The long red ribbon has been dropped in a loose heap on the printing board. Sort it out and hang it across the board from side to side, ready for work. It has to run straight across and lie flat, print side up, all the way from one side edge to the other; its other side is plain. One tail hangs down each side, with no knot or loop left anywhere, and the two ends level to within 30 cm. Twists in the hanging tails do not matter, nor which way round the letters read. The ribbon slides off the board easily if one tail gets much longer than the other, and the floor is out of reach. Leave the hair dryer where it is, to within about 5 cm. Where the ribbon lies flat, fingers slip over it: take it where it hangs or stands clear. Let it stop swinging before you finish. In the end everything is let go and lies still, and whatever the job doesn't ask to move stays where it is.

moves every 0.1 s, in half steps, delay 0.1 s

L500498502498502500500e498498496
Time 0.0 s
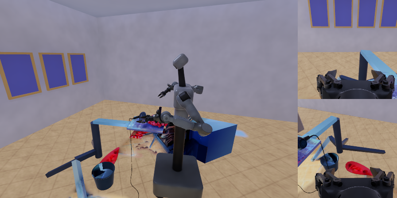C517 R537650747421559482479502598090e677614716 L475648556411526538539498592089e624656518

L499496508494506501500e492490483
L500492518490512501500e484478465
L501490526484520502500e477464450
L502488536480526502500e465452437
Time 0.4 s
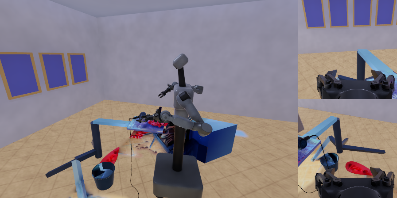C517 R537650747421559482479502598090e677614716 L475647559414528543545502589089e622652513

L502488542474530501500e454442428
L508490553472536501500e444430424
L512492561468540501500e433418423
L519500566466544500500e424406426
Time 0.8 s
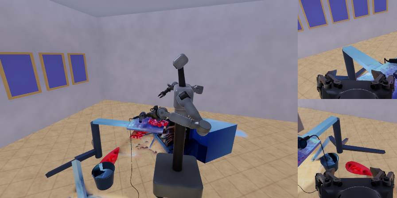C517 R537650747421559482479502598090e677614716 L477645569426536556565518574089e612640499

L528504571464550498500e410398433
L536512573463552496500e402392444
L542516572463552496500e393386457
L552522571461554494500e386384472
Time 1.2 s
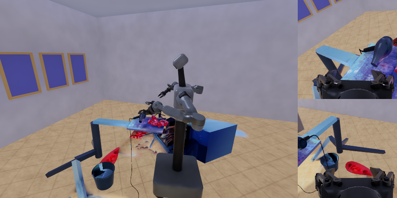C517 R537650747421559482479502598090e677614716 L484646585449553568586531540089e593619487

L557528566461556492500e380386489
L563530560461556492500e380388505
L566534549461554492500e382396521
L567532543463554492500e387402534
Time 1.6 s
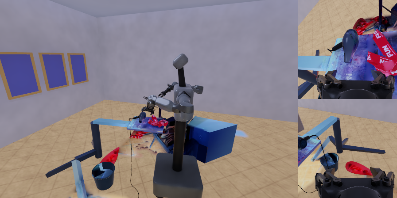C517 R537650747421559482479502598090e677614716 L496652598480574564595531494089e570596485

L566532533465550492500e394412543
L563530526469546491500e403424552
L558526518471542491500e413434555
L552524513473538493500e424444556
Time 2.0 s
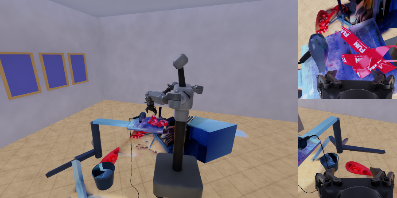C517 R537650747421559482479502598090e677614716 L510658605506588547587518455089e549579493

L543518510477534494500e435456553
L535514504481526496500e451466545
L523510504488518497500e465476534
L514506503494510497500e480488520
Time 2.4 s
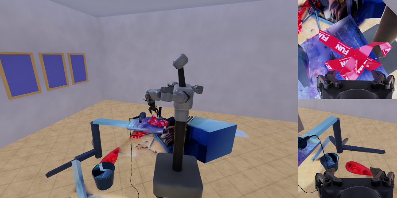C517 R537650747421559482479502598090e677614716 L519662606518593531576507435089e537571503

L504502500e493496509
hold
hold
hold
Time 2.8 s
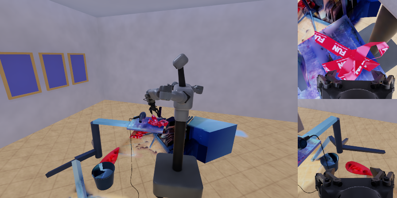C517 R537650747421559482479502598090e677614716 L520663606520594529574505433089e535569505

hold
L502510502500502500460
L502520504500502500460
L504528504498500500460
L504528504498500500466
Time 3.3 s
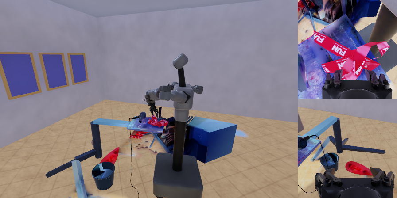C517 R537650747421559482479502598090e677614716 L520665607520594528574505433054e534570506

L506528503500500500477
L504528502500500500489
L506528501
L506528503
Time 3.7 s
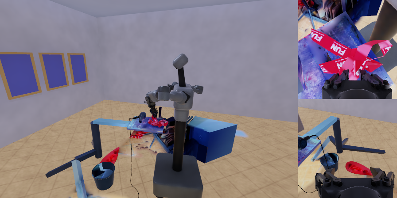C517 R537650747421559482479502598090e677614716 L521670607520594528574505433026e531571507

L507530505
L507530505
L509536507
L509542509
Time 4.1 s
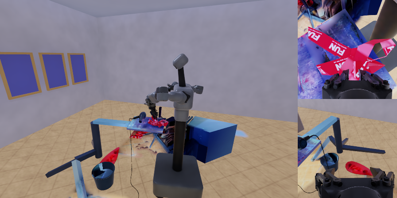C517 R537650747421559482479502598090e677614716 L521676609519594528574505433026e529573509

L513544511
L511542511
L507526507500500500474
L502510502500500500474
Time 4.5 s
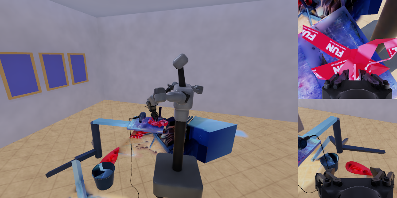C517 R537650747421559482479502598090e677614716 L523684611520594528574505433021e525575512

L500502500500500500484
hold
hold
hold
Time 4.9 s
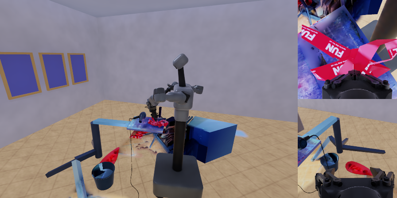C517 R537650747421559482479502598090e677614716 L524684611520594528574505433002e525575512

L498456498506502499499
L496410498512502499499
L488384503516502500499
L492386501516502500499
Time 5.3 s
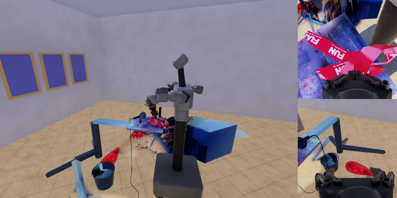C517 R537650747421559482479502598090e677614716 L523673610522592532573506432002e530574507

L492432501510500501499
L494476503
hold
hold
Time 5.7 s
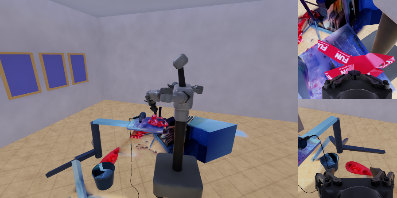C517 R537650747421559482479502598090e677614716 L522662610522590537573510432002e536573502

hold
hold
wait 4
L497454508513506509499
L492406517528512517499
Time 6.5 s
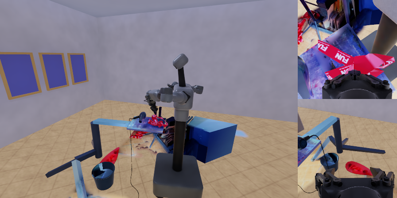C517 R537650747421559482479502598090e677614716 L522660611521590539572512432002e538573501

L488384523534512521499
L488384521534512521499
L488384521532512521499
L488384521532512521499
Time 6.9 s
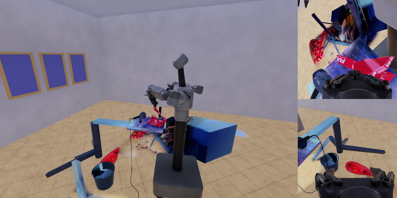C517 R537650747421559482479502598090e677614716 L520638615514581557563537432002e549577493

L486384520534512521499
L484382518534512521499
L484380516532504521499
L482378516532496519499
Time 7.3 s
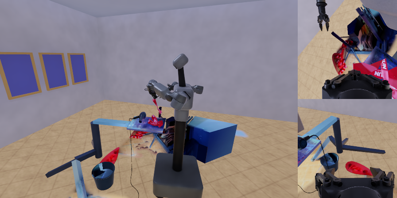C517 R537650747421559482479502598090e677614716 L518614619510567574550561439002e556581489

L486378516532494519499
L486378516532494519499
L488378515532494517499
L487378513532494517499
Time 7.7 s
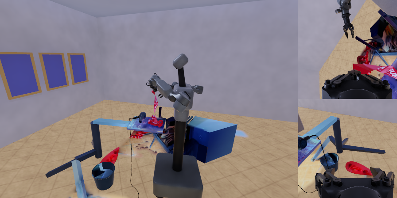C517 R537650747421559482479502598090e677614716 L515589623499549587543579456002e561584487

L485378512532494519499
L487378511532494519499
L487378511532494517499
L487378513532494517499
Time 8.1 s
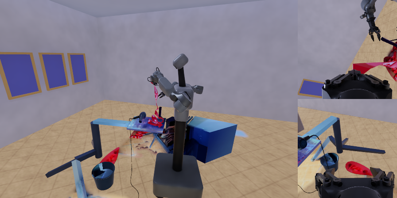C517 R537650747421559482479502598090e677614716 L513564625491526596534591478002e563584487

L489378513532494517499
L491378513532494517499
L491378513532494517499
L493380513530494517499
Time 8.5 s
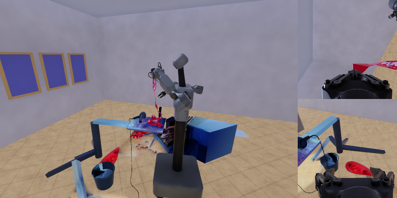C517 R537650747421559482479502598090e677614716 L510538628485502599523597502002e561582488

L493382513530494519499
L494380515532494519499
L496382515526494513499
L497382514521492510499
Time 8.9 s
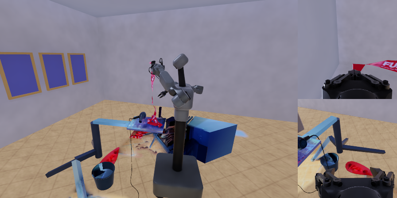C517 R537650747421559482479502598090e677614716 L509514631482478596511596524002e558575490

L501374512519492510499
L501378514517492510499
L501376512517492510499
L503376514517492510499
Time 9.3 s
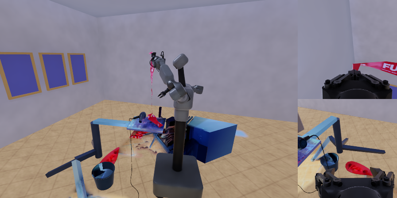C517 R537650747421559482479502598090e677614716 L509489633479464591502593537002e554564496

L503374512519492510499
L505376512519492510499
L505376512519490508499
L505376514517490508499
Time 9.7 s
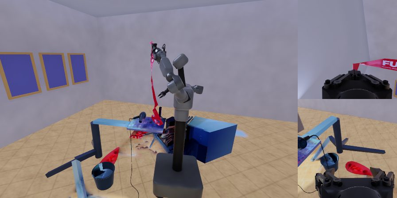C517 R537650747421559482479502598090e677614716 L510468636477453585495588547002e551554503

L507374513517492510499
L503374510519492510499
L503374510519490508499
L503374510519490508499
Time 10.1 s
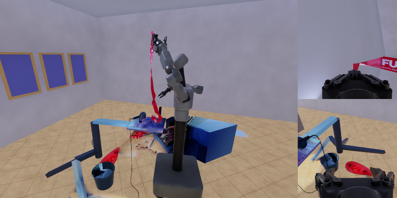C517 R537650747421559482479502598090e677614716 L511440640475440576486580558002e549540515

L507372509519492510499
L503374508519490510499
L503374508519490510499
L503372508519490510499
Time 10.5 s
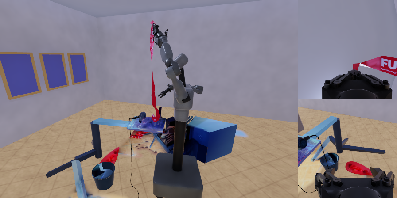C517 R537650747421559482479502598090e677614716 L513415643475430567477571566002e549529530

L503372506519490508499
L502372504521492508499
L502420496513494505499
L495472490506496501499
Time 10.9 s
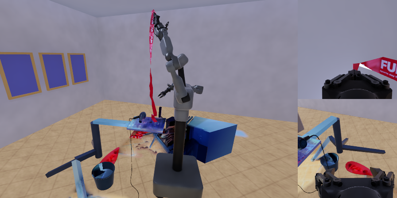C517 R537650747421559482479502598090e677614716 L514392646476421557469562572002e551520548

L495494488
L496500500
L496502502
L496502502
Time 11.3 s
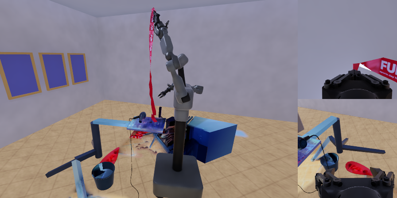C517 R537650747421559482479502598090e677614716 L514390644476420555468560573002e552519550

L496502502
hold
hold
hold
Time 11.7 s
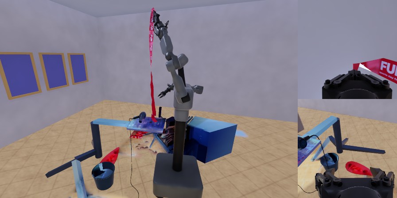C517 R537650747421559482479502598090e677614716 L514390644476420555468560573002e552519551

hold
hold
hold
hold
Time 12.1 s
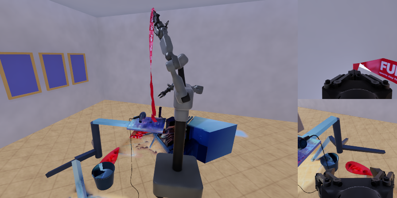C517 R537650747421559482479502598090e677614716 L514390644476420555468560573002e552519551

hold
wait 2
R497506494e500502500
R492520479498494502500e498506500
R483538454497486506500e498514498
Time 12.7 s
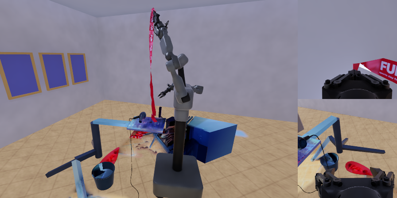C517 R537651746421558482479502598090e677615716 L514390644476420555468560573002e552519551

R476554426495482509500e496520498
R471562396491478513500e494526497
R468560371488474517500e494530497
R470556350486470520500e492534497
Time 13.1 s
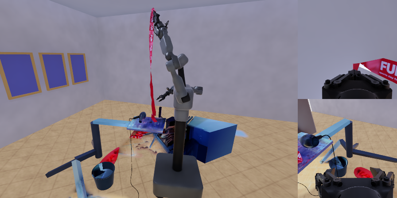C517 R533660734420553471467502595090e677618716 L514390644476420555468560573002e552519551

R474542330484468524500e488536499
R479524317481468526500e488536497
R488506312479468528500e488536497
R499486319479470530500e488536497
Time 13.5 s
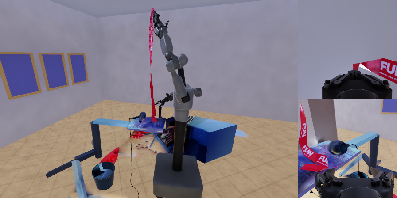C517 R527668697422532447445503583090e675625716 L514390644476420555468560573002e552519551

R506470332479474528500e488532497
R512460352479478526500e490528497
R515456378480482522500e490524499
R515464412484486518500e492518499
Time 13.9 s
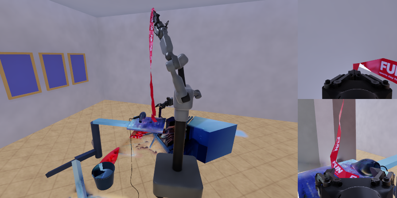C517 R528663668428511432432501573090e673630715 L514390644476420555468560573002e552519551

R510476447491492511500e494512499
R504492477e498504498
R501496494
hold
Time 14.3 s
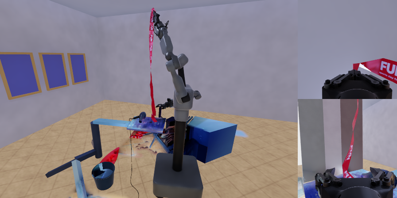C517 R530658656432501427427500568090e672633715 L514390644476420555468560573002e552519551

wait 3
R493494491498504500500
R488490481498508500500
R485486475498510500500
R485484475500510500500
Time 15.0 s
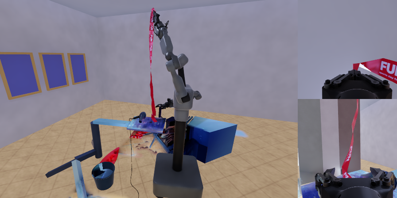C517 R529657654429500430430500571090e672633713 L514390644476420555468560573002e552519551

R486484477498508500500
R486484477498508502500
R484488478498510502500
R485484475498510500500
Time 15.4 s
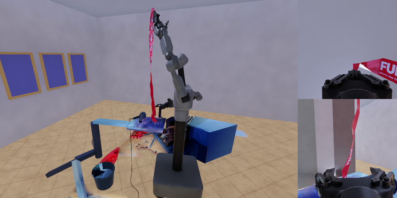C517 R526655650424500435435500576090e674635708 L514390644476420555468560573002e552519551

R485484475498510500500
R486484477498508500500
R482488478
R480490480498504502500
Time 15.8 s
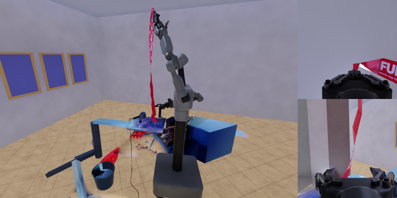C517 R523653646421501439439501579090e674638703 L514390644476420555468560573002e552519551

R480490482
R482492484
R484492486500502500500
R485494488
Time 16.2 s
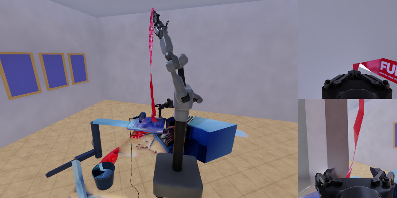C517 R519652642419500441441500581090e672643702 L514390644476420555468560573002e552519551

R489494489
R489496491
R489498491
R489498493e492520481
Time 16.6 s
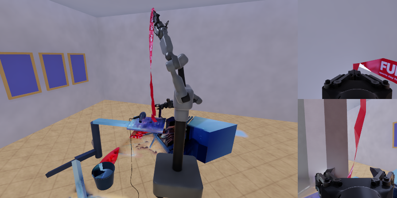C517 R517652640419500441441500581090e670646701 L514390644476420555468560573002e552519551

R489500493e494520479
R489498495
R489498495
R491500495
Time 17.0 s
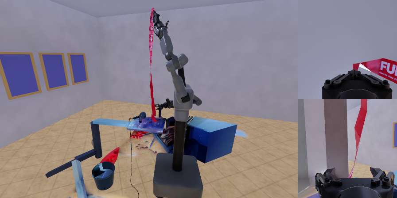C517 R515651639419500441441500581090e669649698 L514390644476420555468560573002e552519551

R491500495
R491502495
R489500495
R491500495
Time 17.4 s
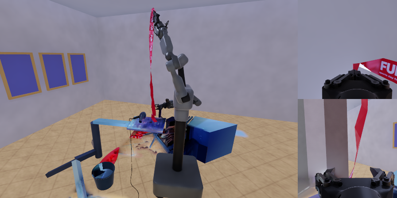C517 R514651638419500441441500581090e667651698 L514390644476420555468560573002e552519551

R491500495
R491500495
R489500495e493514487
R494500497e495510486
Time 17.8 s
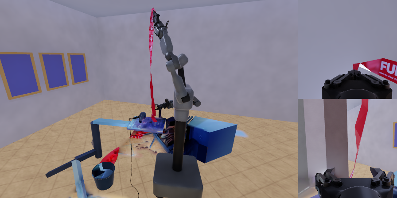C517 R512651637419500441441500581090e666653697 L514390644476420555468560573002e552519551

R496500498498502500460
R500500498500500500460
R500502500500500500460
R500502500500500500460
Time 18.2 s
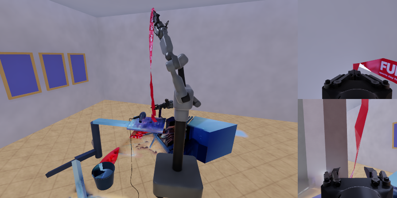C517 R512651636419500442442501581056e665655696 L514390644476420555468560573002e552519551

R500502500500500500460
R500502500500500500462
R500500500500500500477
R500500500500500500492
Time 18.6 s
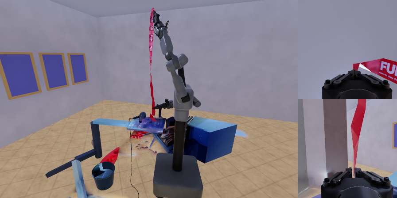C517 R512651636419500442442501581005e665655696 L514390644476420555468560573002e552519551

hold
hold
hold
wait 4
R492502521504506504499e504498496
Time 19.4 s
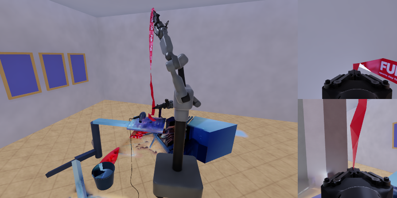C517 R512651636419500442442500581003e665654695 L514390644476420555468560573002e552519551

R472502581517526512499e514488484
R461500661533550523499e531474471
R475486716548562531499e544460457
R507466737558566534499e549448449
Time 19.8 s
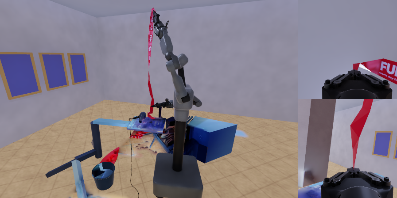C517 R506649658408496462463479591003e669651692 L514390644476420555468560573002e552519551

R542444725562562536499e550442444
R570432684562550534499e546438445
R580436632557536526499e539442450
R571450585546522519499e528452459
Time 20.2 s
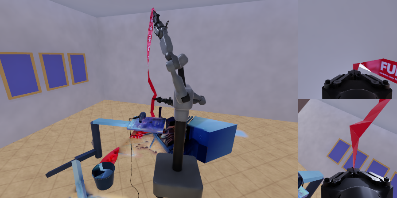C517 R513638695402480492505442581003e677642683 L514390644476420555468560573002e552519551

R547472545527512509499e517470474
R520492522510506503499e507486487
R507498505
hold
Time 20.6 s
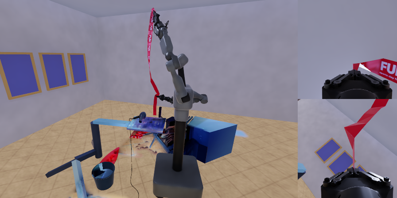C517 R523631706404472497519427565003e681635677 L514390644476420555468560573002e552519551

hold
hold
hold
hold
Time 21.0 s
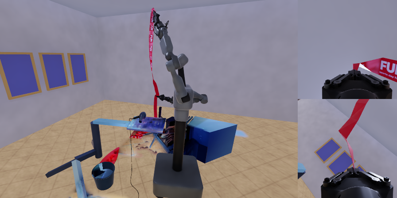C517 R523630706404472497519427565003e681635677 L514390644476420555468560573002e552519551

hold
hold
hold
hold
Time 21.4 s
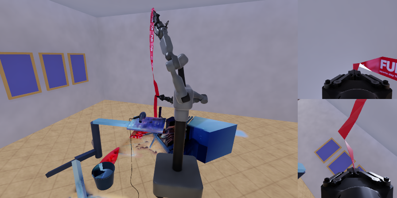C517 R523630706404472497519427565003e681635677 L514390644476420555468560573002e552519551

hold
L500502500e500500498
L504504504498498504499e506498497
L507508507497494508499e512496495
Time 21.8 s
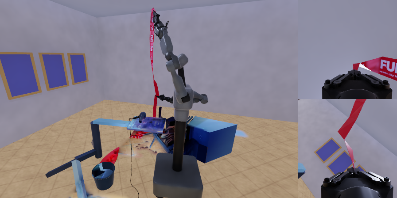C517 R523630706404472497519427565003e681635677 L514390645476420555467560573002e552519550

L509510509495490511499e519494492
L511516513494486515499e525492489
L512522515492484517499e531492485
L506530515490482519499e537492484
